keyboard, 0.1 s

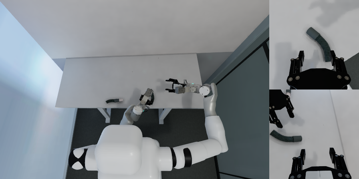R 223 1009 454, -81 48 35, -1 -60 80, 58. L 87 1107 394, 36 67 65, 86 3 -50, 59. Camera 1194, -1 92 39, 100 1 0

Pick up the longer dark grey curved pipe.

R> a1 r1 s2 q2 l2 L> d3 f2 s2 k1 j1 x1
